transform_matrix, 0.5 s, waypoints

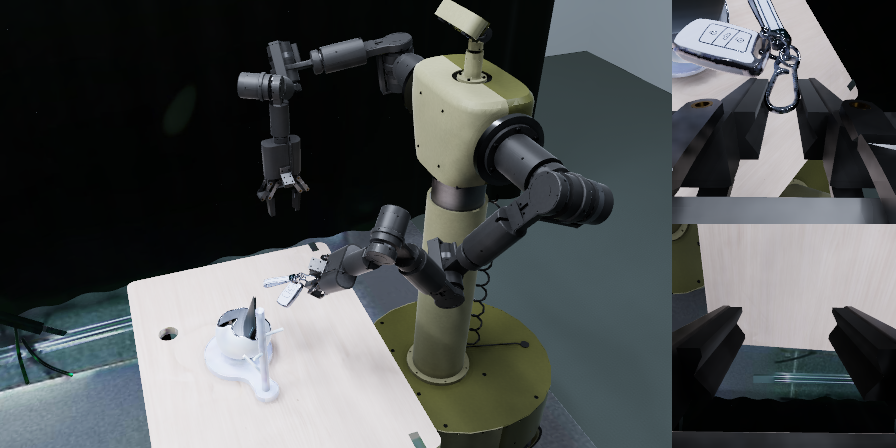R 417 -172 241, 1 0 -100, 100 7 1, 56. L 429 107 218, 17 -71 -68, -57 -63 52, 19. Camera 787 1239 1186, -28 -78 -56, -94 34 0
right matrix: -0.071 0.997 0.005 0.417 0.997 0.071 0.000 -0.172 0.000 0.005 -1.000 0.241; gripper: 0.056
left matrix: 0.801 -0.574 0.172 0.429 -0.300 -0.633 -0.713 0.107 0.518 0.519 -0.679 0.218; gripper: 0.019

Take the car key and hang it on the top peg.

right matrix: -0.070 0.998 0.002 0.418 0.998 0.070 0.000 -0.188 0.000 0.002 -1.000 0.241; gripper: 0.058
left matrix: 0.953 0.190 0.235 0.471 0.294 -0.766 -0.572 0.155 0.071 0.614 -0.786 0.247; gripper: 0.005
